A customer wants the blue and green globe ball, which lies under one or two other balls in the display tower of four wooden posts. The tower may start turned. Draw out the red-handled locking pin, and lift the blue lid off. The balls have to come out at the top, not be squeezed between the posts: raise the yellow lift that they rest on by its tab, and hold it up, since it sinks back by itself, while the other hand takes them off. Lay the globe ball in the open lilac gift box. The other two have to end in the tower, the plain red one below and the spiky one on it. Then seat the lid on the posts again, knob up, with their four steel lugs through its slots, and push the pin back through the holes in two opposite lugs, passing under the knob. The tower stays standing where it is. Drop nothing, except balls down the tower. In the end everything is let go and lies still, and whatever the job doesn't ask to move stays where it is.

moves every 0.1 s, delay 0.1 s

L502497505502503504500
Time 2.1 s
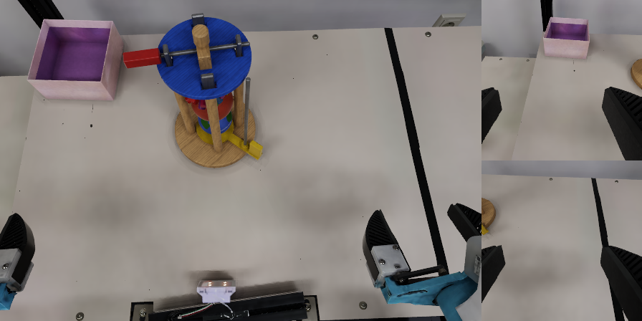C571 R560611271492549587600499510096 L419607267493542590600499508095

L505495509504506509500
L508492515507510514460
L510490519508512518460
L513489520509513518466
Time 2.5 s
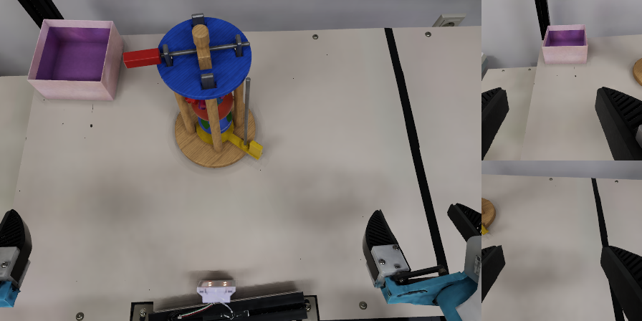C571 R560611271492549587600499510096 L420605270495536593599512501062

L514488521509513519485
L514489520509513520495
L514489520509512521500
L515490519509512521500
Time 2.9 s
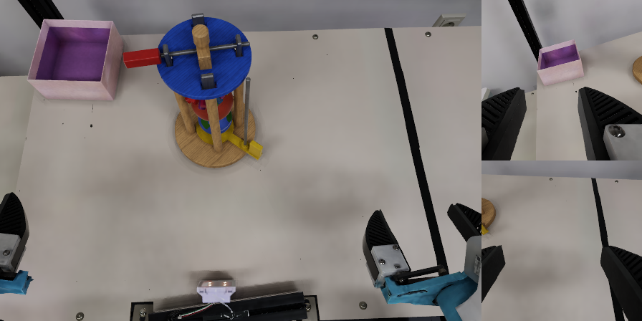C571 R560611271492549587600499510096 L424602276502527596594533489048

L517490519509512521500
L519489519510512521500
L521489518510512521500
L523488517510512521500
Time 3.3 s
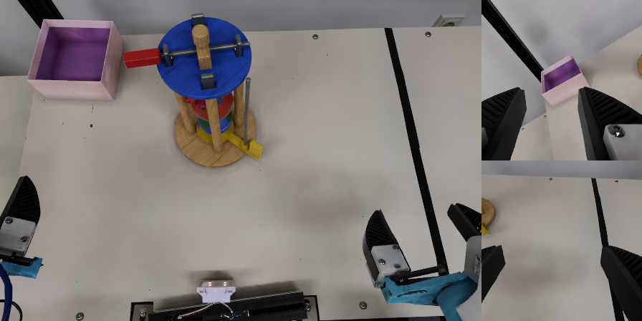C571 R560611271492549587600499510096 L429599282508519598582555483048

L525488517510512521500
L526489517511512521500
L527490516511512521500
L527490516511511521500
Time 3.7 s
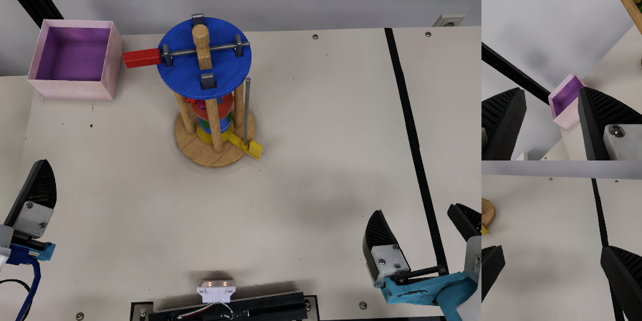C571 R560611271492549587600499510096 L436596288519512598562575479048

L527490516511510520500
L527489516511509519500
L527487517512508519500
L527486517513508519500
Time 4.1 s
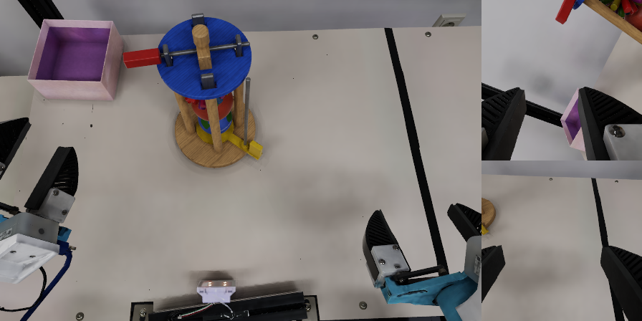C571 R560611271492549587600499510096 L445595293528508596540590481048

L528486517514508519500
L527487516513507517500
L525488514511506515500
L521490512509505512500
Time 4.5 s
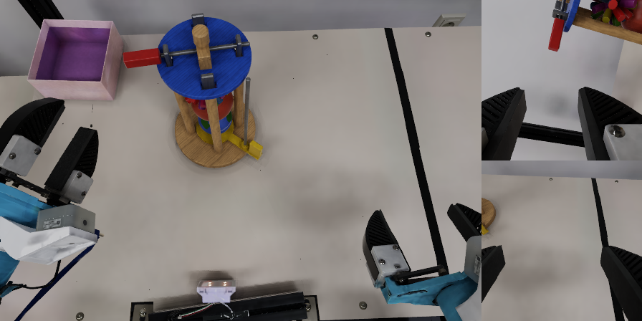C571 R560611271492549587600499510096 L454593298536504593517598489048

L514494508506503507500
L512492506506502505500
L512493506505502504500
L511493506505502504500
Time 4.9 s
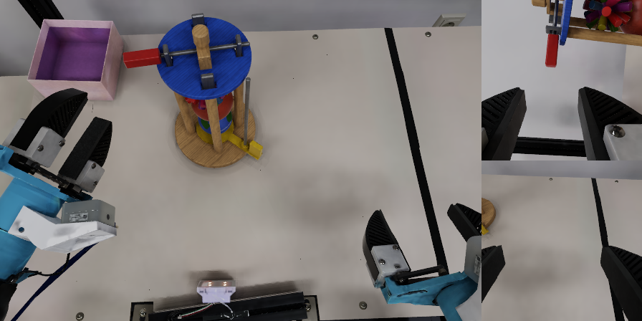C571 R560611271492549587600499510096 L458593300538502592507600494048

L510493506504502504500
L510494505504502504500
L510494505504502503500
L509495504504502502500
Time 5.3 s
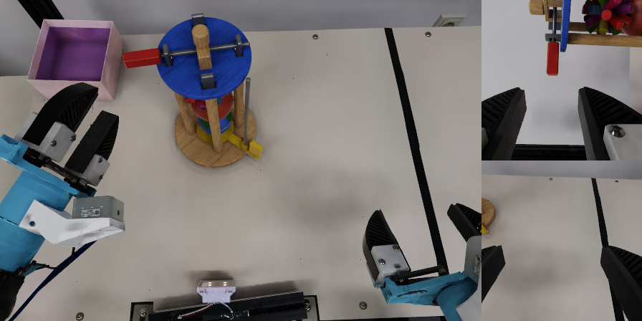C571 R560611271492549587600499510096 L460592302540502592502600497048

L508495504503501502500
L506494502
L504495502
L502496502
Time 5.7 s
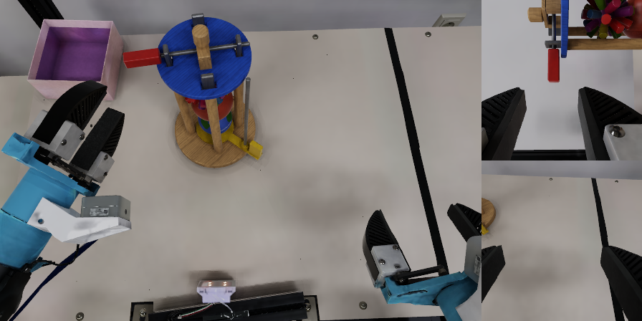C571 R560611271492549587600499510096 L462592302541501591499600500048

L502497502
L502497502
L501497502
L500498501
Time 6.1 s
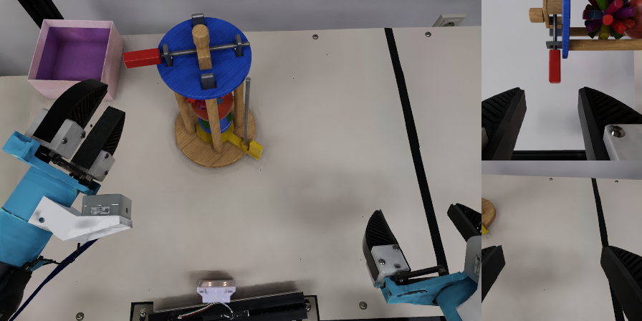C571 R560611271492549587600499510096 L462591303541501591499600500048

hold
hold
hold
L505500506
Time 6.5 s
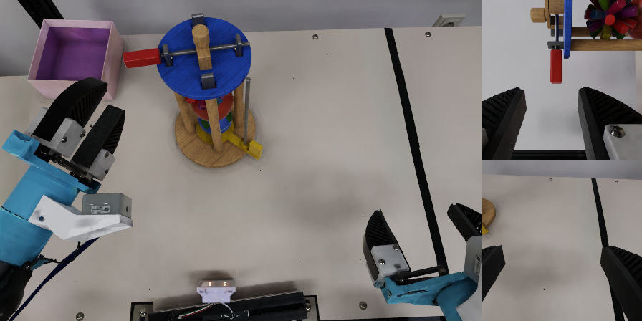C571 R560611271492549587600499510096 L462591303541500591500600500048

L509500513
L514499520501501499500
L516499525
L517498526
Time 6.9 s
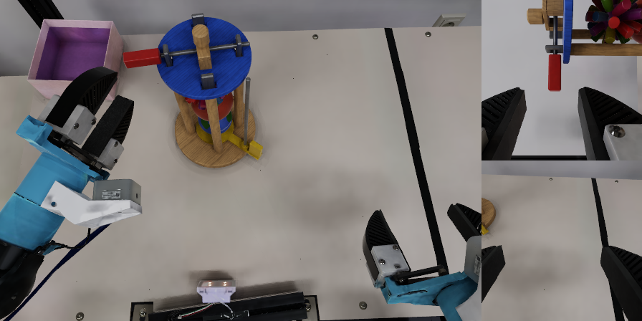C571 R560611271492549587600499510096 L466592309541500591500600500048

L517498526
L513498520
L509499515
L505499507
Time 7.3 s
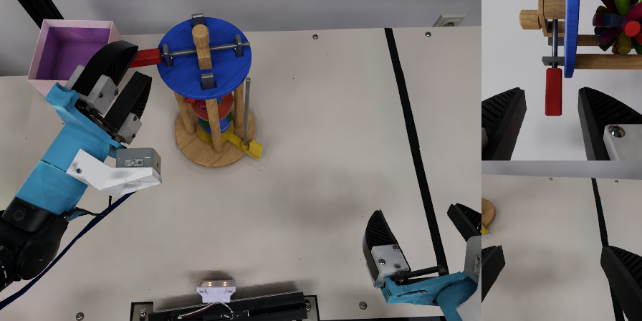C571 R560611271492549587600499510096 L470591317542500591500600500048

L502499503
L501499500
hold
R496498503498498500500 L501500499500501500460
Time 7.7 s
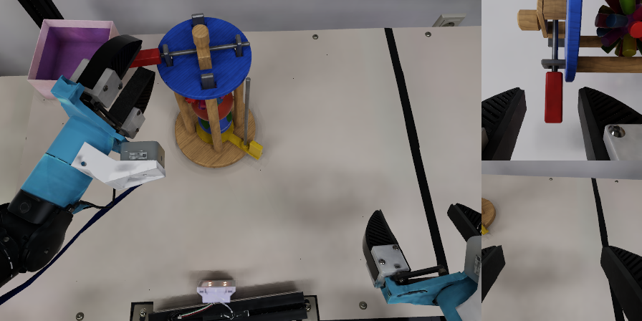C571 R560611271492549587600499510096 L471591317542500591501600500048

R492496506497495500500 L501500499500501500460
R481489513494490500500 L499500499500501500466
R472480519493486500500 L496500499500500500485
R476479517495488499500 L496500499500500500485
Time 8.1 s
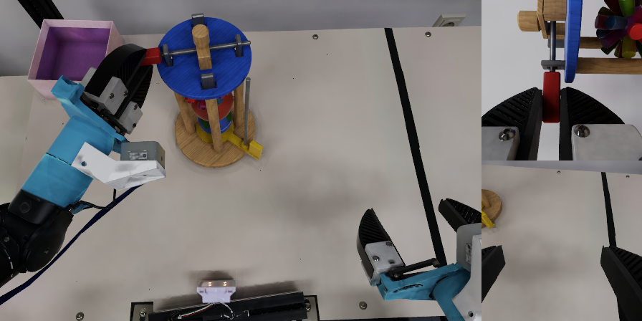C571 R557611273486555582599500517096 L471591317542500591501600500015

R473478519497488499462 L491500498500500500485
R470478521497488499462 L486500496
R468476524497489499475 L482500495
R480480519499493500494 L487500495
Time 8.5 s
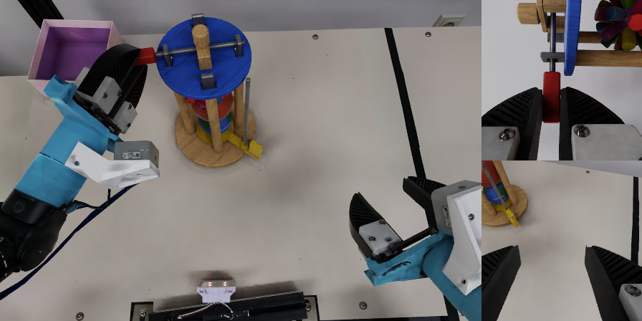C571 R545605279472562574594501535059 L467592317542500591501600500015

R479480520501494500500 L486500495
R475478521501493500500 L484499495
R468475525501491501500 L480499494
R476478521502494501500 L485499495
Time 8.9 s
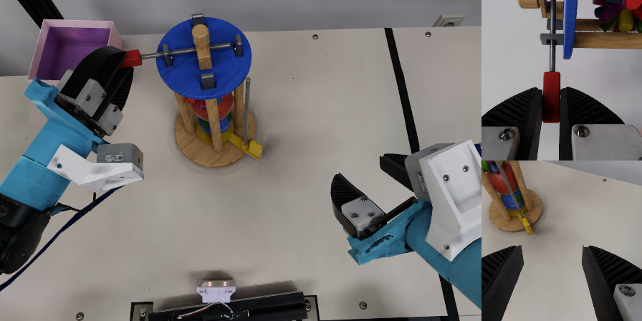C571 R538600284467564570591501542058 L463592317542500591501600499015

R475478521503494500500 L485499494
R470477522503493501500 L484499494
R467474525503493501500 L481499494
R476478521503495501500 L485499495
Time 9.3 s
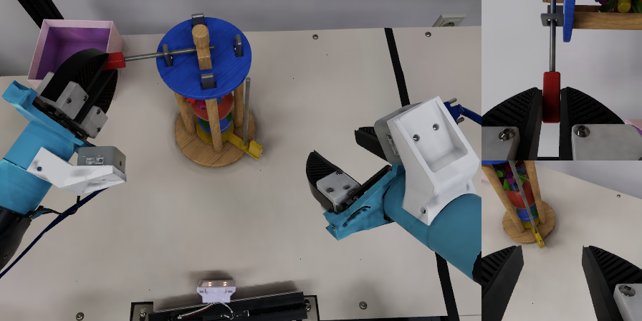C571 R529595290462564567587501549058 L458592316542500591501600499015

R475479520503496502500 L485499494
R472478522503496502500 L484499494
R466474525504495502500 L481500493500501501490
R475478520504497502500 L486500494
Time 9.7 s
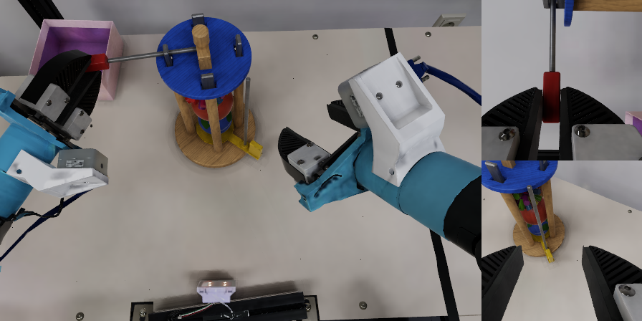C571 R520591296458563565584501554058 L452592315542500591501600500015

R475478521505497502500 L486500494
R473477522505497502500 L485500494
R469474525506497503500 L483500493
R475478520505498503500 L487501494
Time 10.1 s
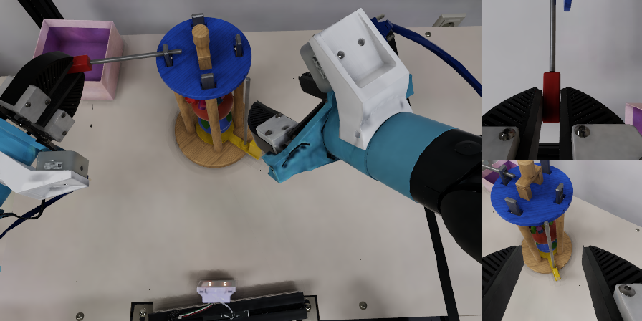C571 R511585302454561564582500558058 L447591314542500591500600500016

R478480518505498503500 L489501494
R480481517504499502500 L490501494
R481482517504499502500 L490501494
R484483515504499502500 L492501494
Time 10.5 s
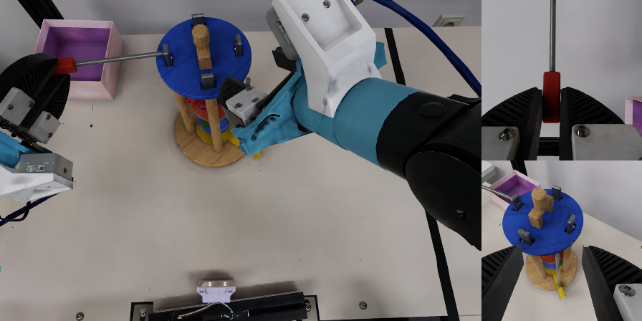C571 R505582306452559565580500560058 L443591314542500591501600500016

R487486512504499502500 L494501495
R489488510504499502500 L495501495
R491488509503499502500 L496501495
R492488509503500502500 L496501496
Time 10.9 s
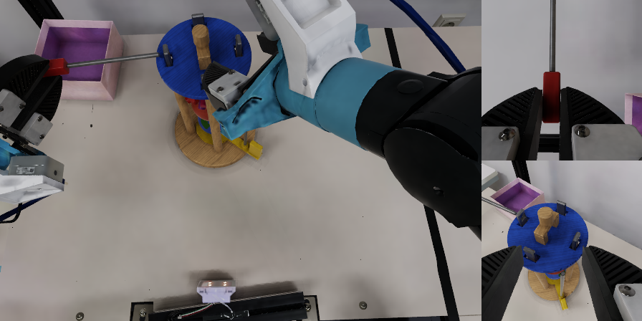C571 R501580309451558565580500561058 L441591313543500590501600500016

R492488508503500502500 L497501496
R491489507503500502500 L496501496
R492489508503500502500 L496501496
R494490507503500502500 L498501496
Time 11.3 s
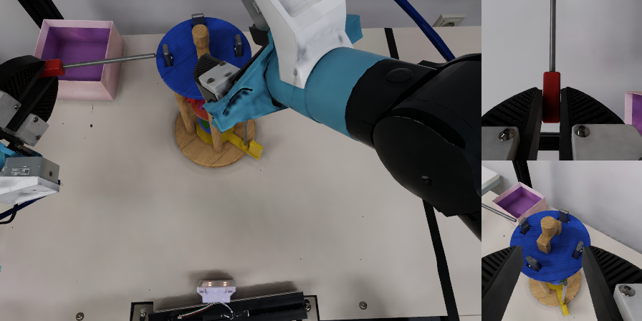C571 R498578311450557565579500561058 L440591313543500590501600500016

R496491506503500502500 L499501497
R497492504 L500501497
R498492504 L500501497
R498492504 L500501497
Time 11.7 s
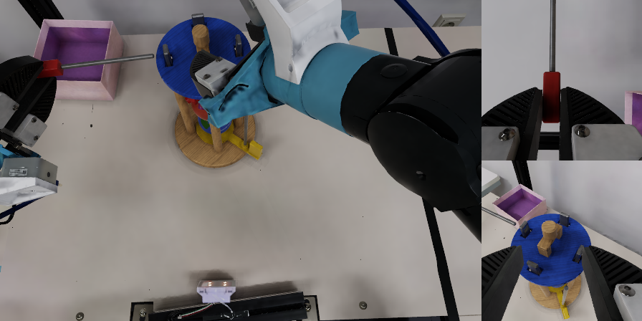C571 R498578311450556566579500561058 L440591312543500590501600500016

R498492504 L500501497
R499493503 L500501498
R499496502
R500498501
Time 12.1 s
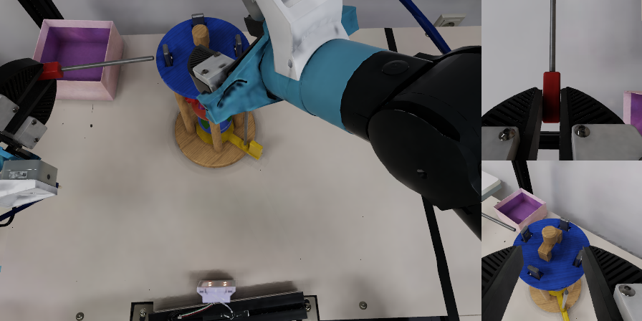C571 R497576312449554567579500561058 L440592312543500590501600500016

hold
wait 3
L497504498497497496490
L495508496494494492490
L491514495490490487490
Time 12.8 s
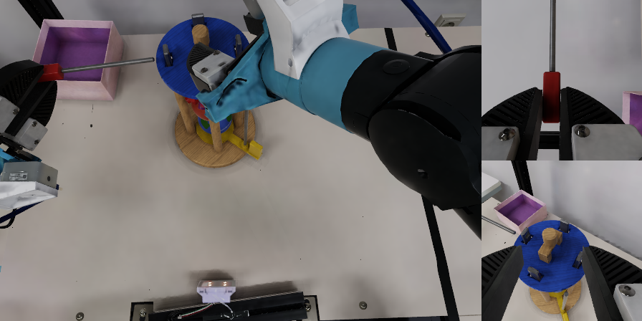C571 R497576312449554567579500561058 L440592311542500591504600498015

L488519495487488484490
L487523495486487482490
L488525495485488481490
L489527495485488481490
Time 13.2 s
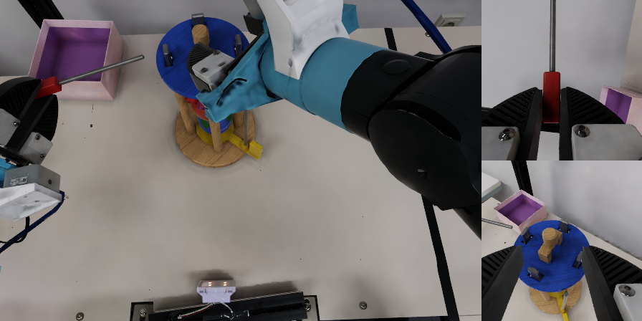C571 R497576312449554567579500561058 L437599308530506595522597486015

L489528495485488481490
L489530495485488482490
L489531494484488482490
L490532493484488482490
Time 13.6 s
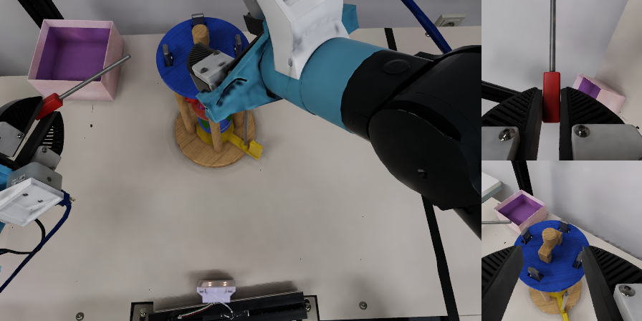C571 R497576312449554567579500561058 L434607306520517596543587476015

L490532492484488482490
L490533491484488482490
L491533490483488483490
L492532488483488483490
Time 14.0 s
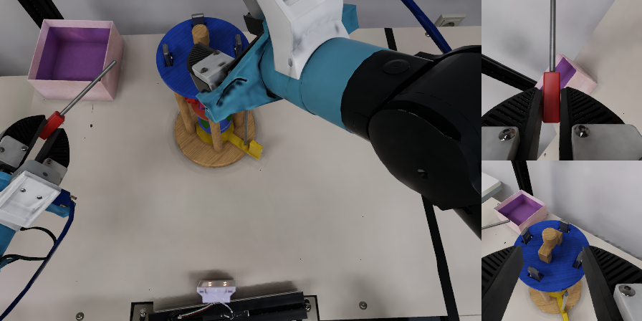C571 R497576312449554567579500561058 L431617303512530595562572470015

L492532488483489483490
L492531487483488483490
L493530487483488483490
R497502503 L494529486483488484490
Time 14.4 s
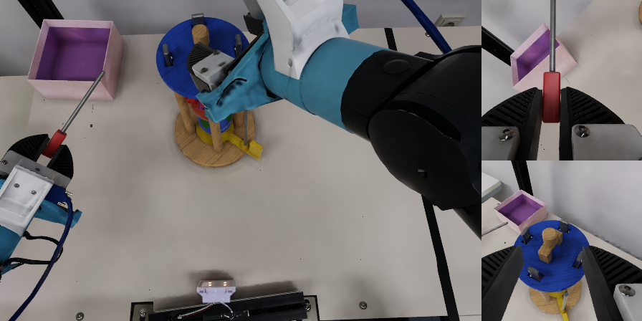C571 R497576312449554567579500561058 L428627299506544589578553468015

R493505506 L494527486483488484490
R487509512 L495524487484487484490
R483512517500499500500 L495521489484487485490
R481513519 L495518491485487486490
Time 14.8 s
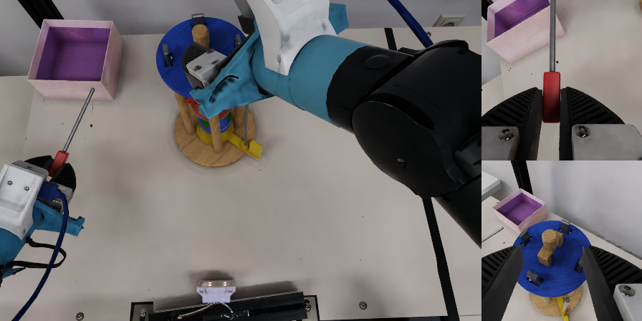C571 R494579315449555566579500561058 L426635294503559580590533472015

R481513520 L495517492485486485490
R485509516501498500500 L495518493484486486490
R488506512 L496519493483486487490
R493501506 L497519495483487487490
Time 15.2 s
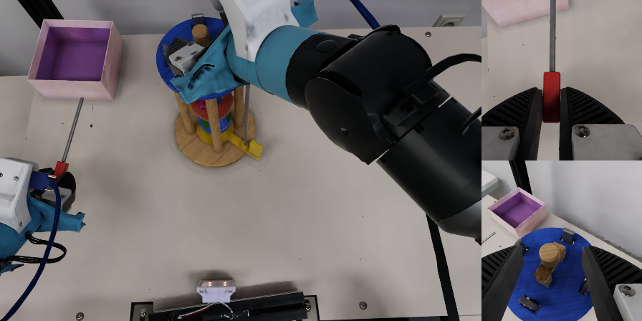C571 R489584321449556565578499562058 L425641291501571570598515484015

R496498502 L498519496483486487490
R498497500 L500521497485488489490
R498497500 L501522498487491491490
R498497500501500501460 L501522499491495495490
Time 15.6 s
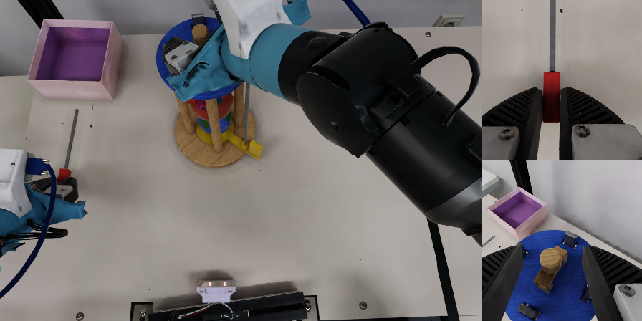C571 R489584321449556565578499562058 L424646290501580560600501497015

R498497500501500501460 L501521501495498497490
R499495500501500501460 L501514502
R500493500501500501475 L501509502
R500484500500500501481 L501500500499501500533
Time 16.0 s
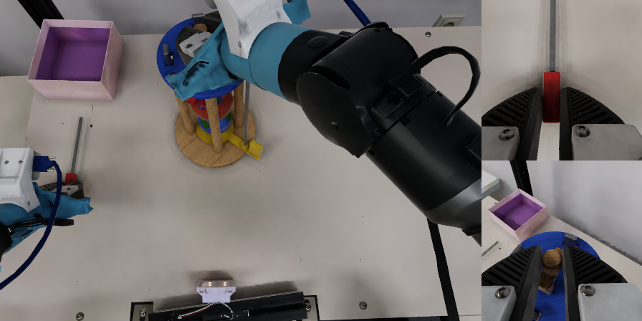C571 R488584322448555566578499562020 L424651291501583556600497502015

R500475499500500500481 L501494499499501500533
R500470499500500500481 L501479498499501500526
R501469499 L502465499499501500507
R502478499 L500470499
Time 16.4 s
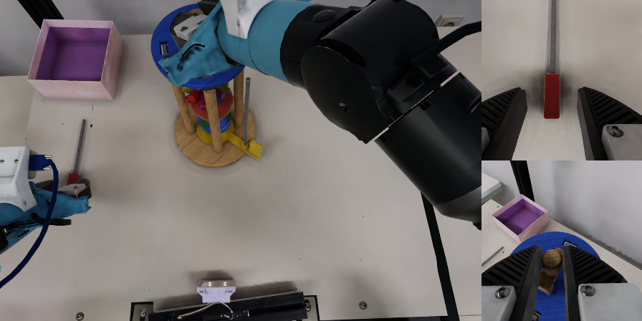C571 R488575322448555566578499562020 L424646291502582557600496502047

R502487499 L500481498497501501500
R501496498 L501491497497501501500
L501495497
L501497498
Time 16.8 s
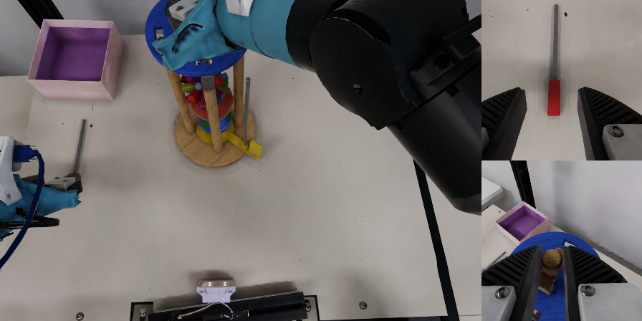C571 R488572322448554566578499562020 L424641290501583556600497504047

L501498499
L502499500
L502499500
L502499500
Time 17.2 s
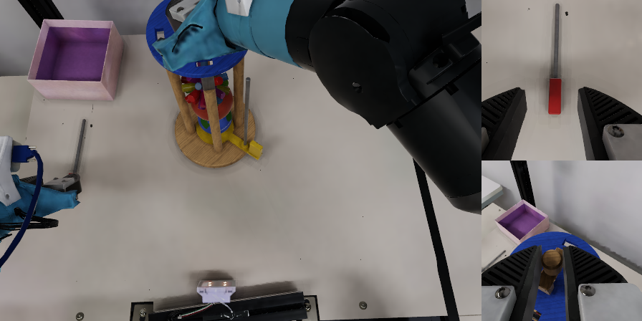C571 R488572322448555566578499562020 L424640290501583556600497503047

hold
hold
hold
hold
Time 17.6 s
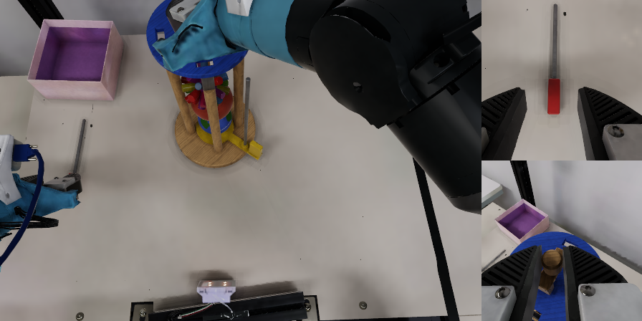C571 R488572322448555566578499562020 L424640290501583555600497502047

hold
R515499496500502500490
R529499491500504500490
R529499491500504500490
R535499491500506500490
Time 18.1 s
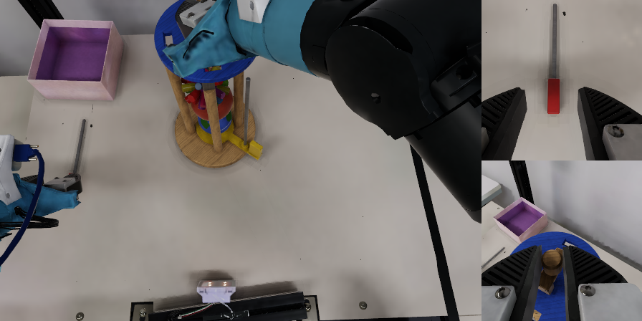C571 R493571319450555567580499561020 L424640290501584555600497502047

R539501490500507500490
R544504488500508500490
R535503492500506500490
R535504492500506500490
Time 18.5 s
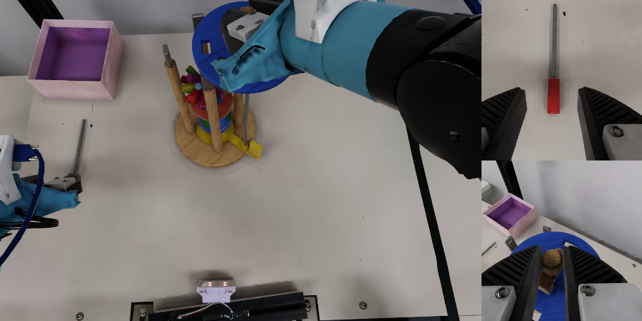C571 R505571316454555570584500555020 L424640290501584555600497502047

R537506491501507500490
R542509489500508500490
R531506492501506500490
R531508493501507500490
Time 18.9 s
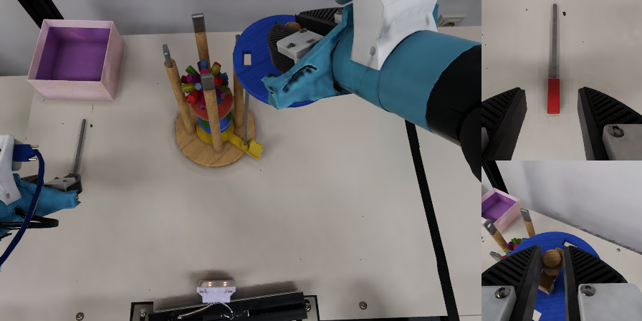C571 R517573312460556573588499548020 L424640290501584555600497502047

R533513492501507500490
R539517491501509501490
R530513494501507501490
R526517494501506500490
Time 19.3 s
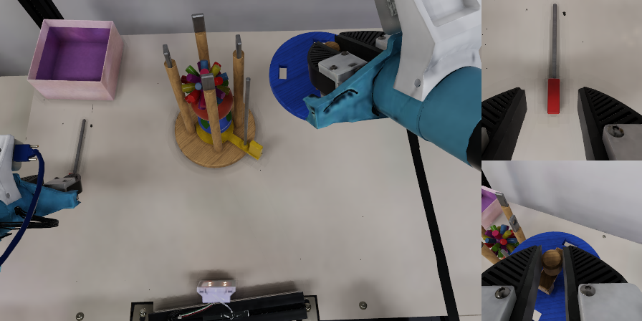C571 R528578309467556576592499540020 L424640290501584555600497502047

R526522494502507501490
R530528493502508501490
R523521495501506501490
R520523496501506501490
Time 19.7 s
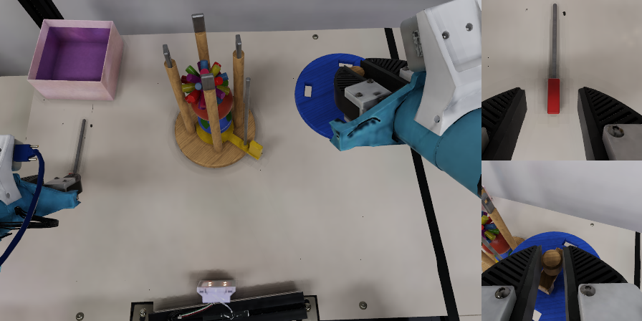C571 R537586307473556578594499533020 L424640290501584555600497502047

R519527496502506501490
R522534496502506501490
R518527497501505500490
R516527498502505500490
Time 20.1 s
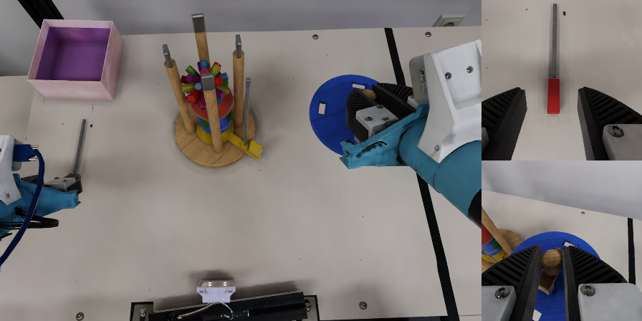C571 R543596305478557579596499528020 L424640290501584555600497502047

R514530498502505501490
R516537498502505501490
R514529499502504500490
R512529499502504500490
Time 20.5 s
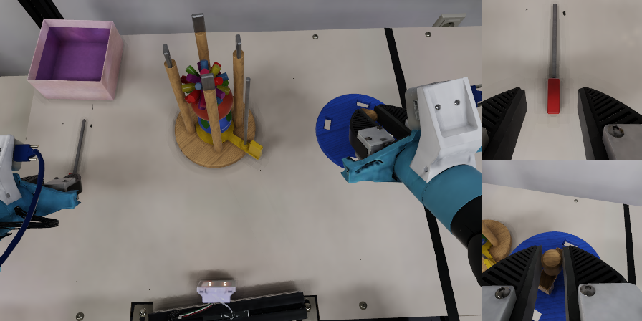C571 R547607303481557580597499524020 L424640290501584555600497502047

R511531499502504501490
R512538499502504501490
R510531500501503500490
R509533500501503500490
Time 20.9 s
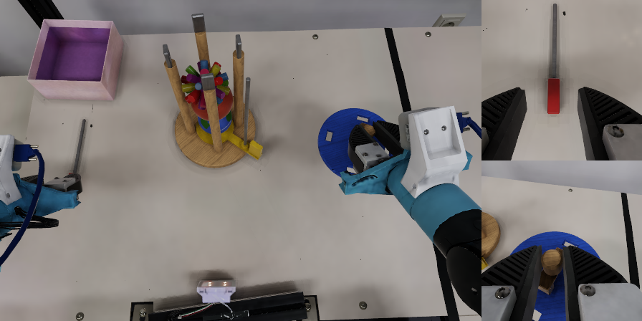C571 R550617303483556581598499521020 L424640290501584555600497502047

R508536500501503500490
R508540500501503500490
R508542499
R507543500
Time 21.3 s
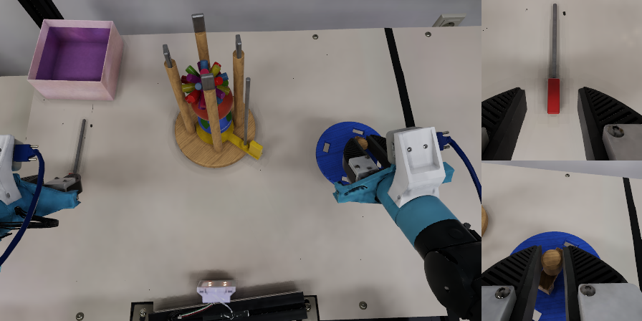C571 R551630302485556581598499519020 L424640290501584555600497502047

R505530500
R504524500
R503523500
R503521499
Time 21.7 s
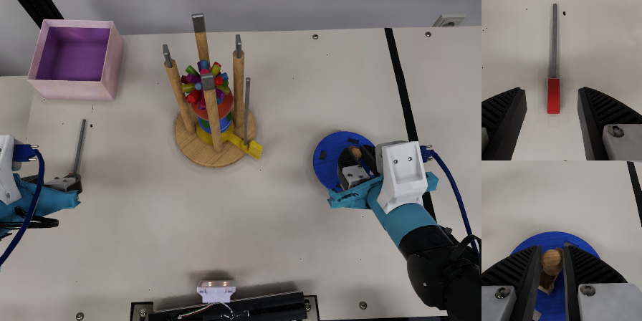C571 R552639303485555582598499518020 L424640290501584555600497502047

R503516497
R503507497
R503502497
R503488494500501500540
